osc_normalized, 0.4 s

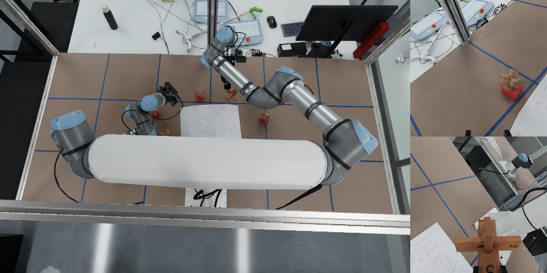R 537 -108 348, -83 -1 -56, -46 57 67, 27. L 524 224 267, 58 -26 -77, -67 -70 -26, 41. Camera -181 -4 1635, 30 1 -95, 3 -100 -1

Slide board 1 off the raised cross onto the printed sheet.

[0.000, 0.000, 0.000, 0.000, 0.000, 0.000, 1.00, -0.202, -0.689, 0.154, -0.276, -0.176, -0.142, 0.06]
